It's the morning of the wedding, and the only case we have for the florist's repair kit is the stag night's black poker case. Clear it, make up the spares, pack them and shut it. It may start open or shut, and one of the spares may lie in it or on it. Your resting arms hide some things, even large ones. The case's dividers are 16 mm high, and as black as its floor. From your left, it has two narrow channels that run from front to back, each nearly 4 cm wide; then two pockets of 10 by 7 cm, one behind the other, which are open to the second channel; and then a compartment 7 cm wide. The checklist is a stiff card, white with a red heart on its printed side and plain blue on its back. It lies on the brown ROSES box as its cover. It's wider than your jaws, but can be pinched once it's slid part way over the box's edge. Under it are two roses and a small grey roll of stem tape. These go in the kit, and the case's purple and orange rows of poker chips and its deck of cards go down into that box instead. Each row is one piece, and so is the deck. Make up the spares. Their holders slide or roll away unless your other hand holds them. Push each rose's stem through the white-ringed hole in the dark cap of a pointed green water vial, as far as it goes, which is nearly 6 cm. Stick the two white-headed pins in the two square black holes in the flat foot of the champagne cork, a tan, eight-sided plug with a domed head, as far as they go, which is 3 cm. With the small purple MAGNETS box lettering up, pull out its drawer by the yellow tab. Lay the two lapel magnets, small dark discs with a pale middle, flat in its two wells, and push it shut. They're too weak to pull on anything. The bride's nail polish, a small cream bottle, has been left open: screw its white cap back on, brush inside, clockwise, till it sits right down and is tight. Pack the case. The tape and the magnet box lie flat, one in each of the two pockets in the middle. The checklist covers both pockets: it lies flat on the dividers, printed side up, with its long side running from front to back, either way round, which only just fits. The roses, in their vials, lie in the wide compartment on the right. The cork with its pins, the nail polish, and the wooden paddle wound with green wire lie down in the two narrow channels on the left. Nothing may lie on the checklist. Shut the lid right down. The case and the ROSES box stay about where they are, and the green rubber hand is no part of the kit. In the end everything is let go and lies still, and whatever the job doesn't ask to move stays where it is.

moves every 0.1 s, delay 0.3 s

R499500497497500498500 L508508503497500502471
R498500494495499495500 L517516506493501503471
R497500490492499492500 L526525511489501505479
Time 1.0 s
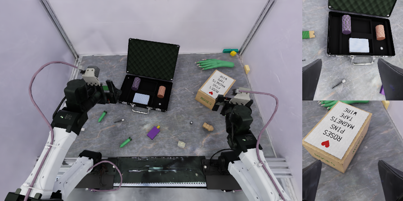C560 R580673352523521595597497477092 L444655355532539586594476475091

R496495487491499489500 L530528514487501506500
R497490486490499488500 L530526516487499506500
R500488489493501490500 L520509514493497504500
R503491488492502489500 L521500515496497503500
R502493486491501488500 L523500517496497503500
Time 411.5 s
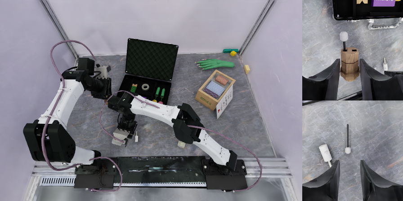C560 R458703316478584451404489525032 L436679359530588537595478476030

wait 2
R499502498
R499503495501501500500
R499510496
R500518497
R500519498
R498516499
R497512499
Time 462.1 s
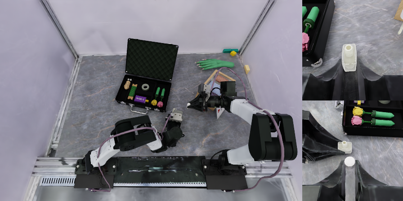C560 R535690353406529520521499598015 L520711352520510597598501480021

R493494493498496505490
R493493494498496505490
R494494494498497504490
R496496496498498503490
R498498498
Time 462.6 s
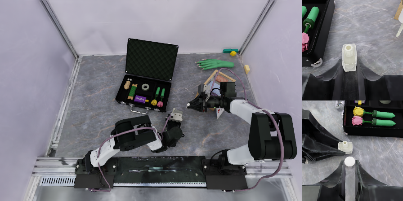C560 R534690352406527519520499598015 L520711352520510597598501480021

hold
hold
hold
hold
R493501502
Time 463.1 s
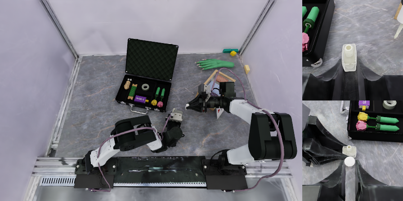C560 R533689351405524517518501598015 L520711352520510597598501480021

R486502502
R480502504
R481504505
R485504509502504498490
R489504511502505498490
R493504511502505497490
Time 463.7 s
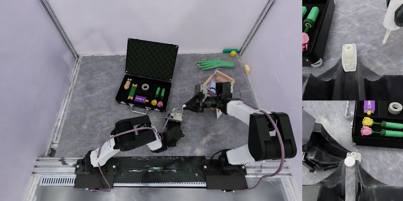C560 R527689350403523512514504599015 L520711352520510597598501480021

R495505511502505497490
R495505510502505497490
R495505510502505498490
R494505509502505498490
R495505508502505498490
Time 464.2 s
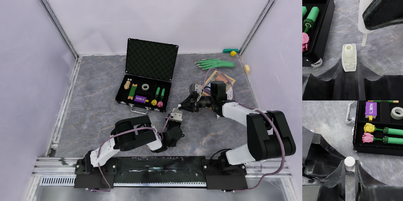C560 R522689351404523513514504599015 L520711352520510597598501480021

R498504508503505497490
R501504508503505497490
R503504508503505497490
R503504507503504498490
R503504507503504498490
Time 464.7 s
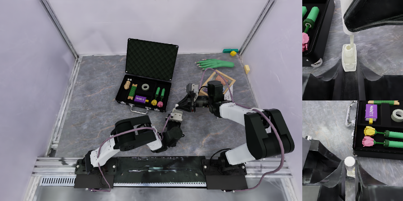C560 R520689351404523513514504599015 L520711352520510597598501480021

R502503506502503498490
R502502504501503499490
R501501503
hold
hold
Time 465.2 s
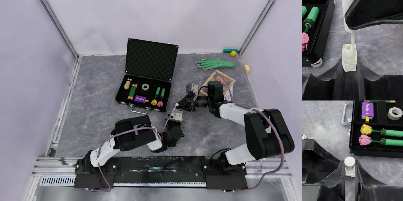C560 R520690353405525517518502598015 L520711352520510597598501480021

hold
hold
hold
R497502499
R495502499
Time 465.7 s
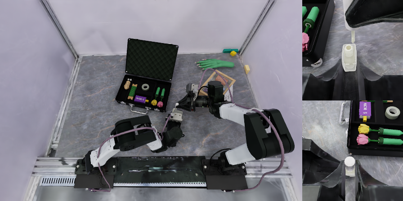C560 R520690353405525518519502598015 L520711352520510597598501480021

R495502499
R496501499
hold
hold
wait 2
R499503499
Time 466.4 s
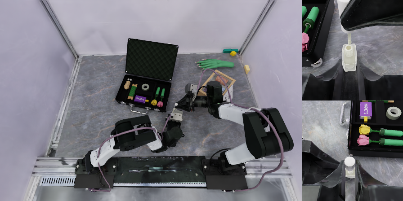C560 R519690353405524518519502598015 L520711352520510597598501480021

R499504499
R499506500
R499506500
R500503501
hold
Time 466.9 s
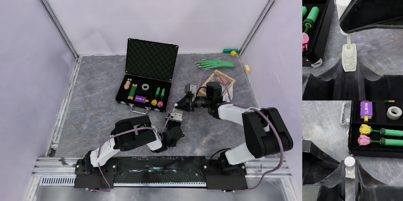C560 R519692353405525517518502598015 L520711352520510597598501480021

hold
hold
R500501501
R500502501
R500506501
R500508500
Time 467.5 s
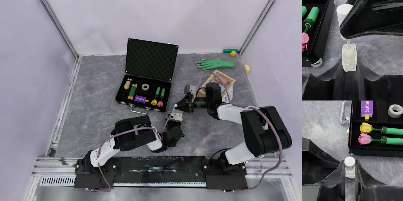C560 R519693353405525517518502598015 L520711352520510597598501480021

R500508500
R500508500
R500509499
R500509498
R500510498
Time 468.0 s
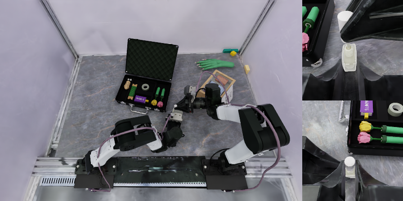C560 R519695353405524518519501598015 L520711352520510597598502480021

R500509498
R500509498
R500509498
R501510498
R500500500500500500490
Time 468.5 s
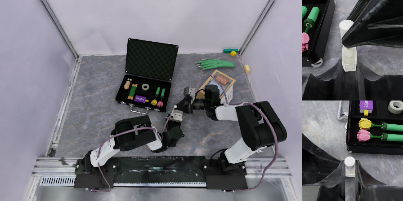C560 R519697353405524518519501598015 L520711352520510598598502480021

hold
L502500499
L502500499
hold
L502500499
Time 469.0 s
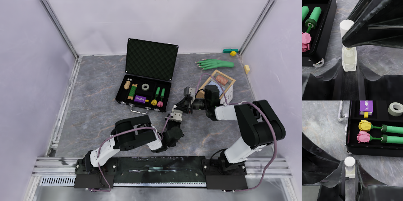C560 R518697354404523518518501598015 L520711353519510598598502481021

L502500499
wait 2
R500501500500500500524
R500500500500500500524
R500500500500500500522
hold
R499497500
R499497501
R499497501
R499497501501499498500
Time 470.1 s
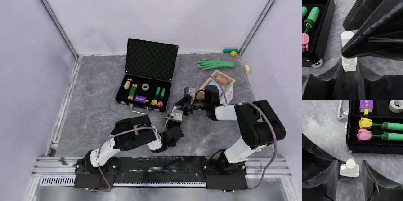C560 R519698353405524518519502598038 L520711353520510597598502480021

R499497500500500495500
R499497500498501488500
R500495503497503481500
R501494506496504477500
R504499504493505473500
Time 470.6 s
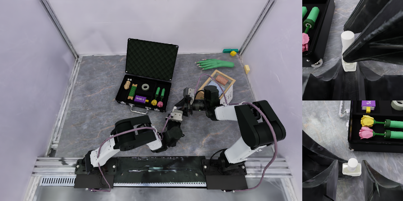C560 R518699352406528517519504598038 L520711353520510597598502480021

R507506499490506471500
R510509497489506470500
R511508496489506470500
R512506497490506470500
R512506498490506470500
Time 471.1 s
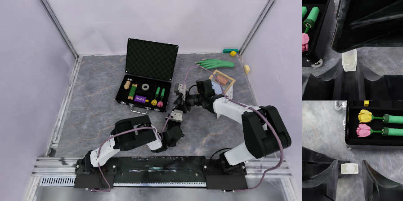C560 R516697354417553517522503597038 L520711353520510597598502480021

R512511497489507469500
R514514496488507468500
R514514496488507468500
R514512496489508469500
R515510496489509469500
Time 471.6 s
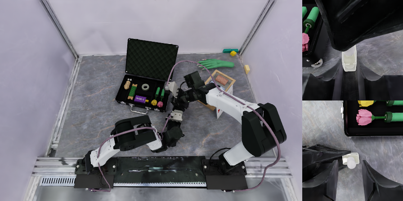C560 R517697354440578515527502596038 L520711353520510597598502480021

R515509495490509469500
R515508496490509469500
R515507496490509470500
R515506495490509470500
R516504494492509474500
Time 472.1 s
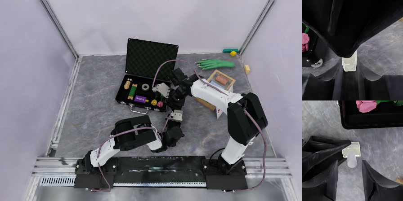C560 R517700354470595508532502595038 L520711353520510597598502480021

R515502493493508478500
R515500493495506484500
R512498495497505489500
R509498497498504493500
R506498498498503495500
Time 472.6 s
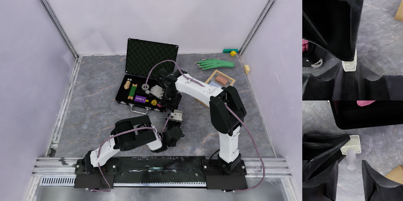C560 R519703353495600501537501593038 L520711353520510597598502480021

R504498499499503496500
R503498500499503496500
R503499500499502497500
R502500499
R502501498
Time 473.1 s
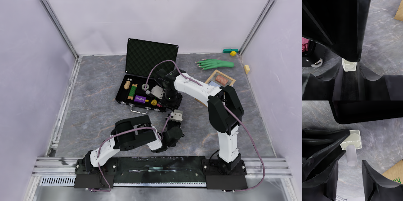C560 R520702353499600500539500592038 L520711353520510597598502480021

hold
hold
hold
hold
R499502501
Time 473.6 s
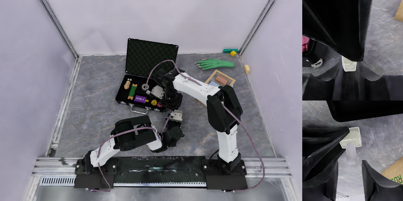C560 R521702352501600499540500592038 L520711353520510597598502480021

R499504502
R498506503
R498508504
R498507503
R498504503
R498502503501500501462
R498502503501500502462
R498502503501500502476
R498502502501499502486
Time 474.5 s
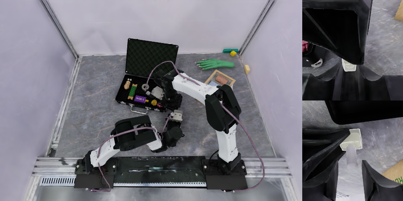C560 R521704352502600498540501592025 L520711353520510597598502480021

R498502502501499502486
R498502502501499502486
R498502502
R498502502
R498501502
R498501502
R498501502
R498501502
R498501502
R498501502
R498501502
R498501502
R498501502501516502490
R498501502501532502490
R497500501501546502490
R496499501501554501490
R496498501500559501490
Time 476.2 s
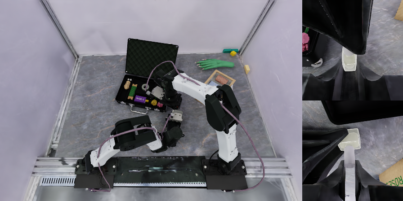C560 R522704352503600499547500588015 L520711352520510598598502480021

R496498501500561501490
R496498502500562500490
R497498502500562500490
R497499502501562499490
R498499502501563499490
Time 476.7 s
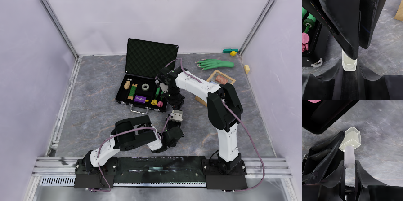C560 R521704352501600499590500544015 L520711352520510598598502480021

R498498503502563499490
R499496503502563499490
R499496503502563499490
R499495503502562500490
R500494502501562500490
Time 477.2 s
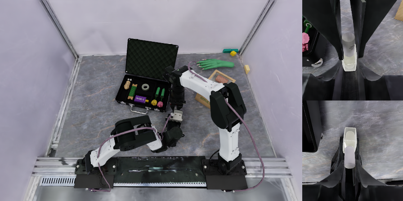C560 R521705352501600498597499476015 L520711352520510598598502480021

R500493502501563499490
R501494502500563499490
R502493502500563499490
R503493502501547499490
R503494502501531499490
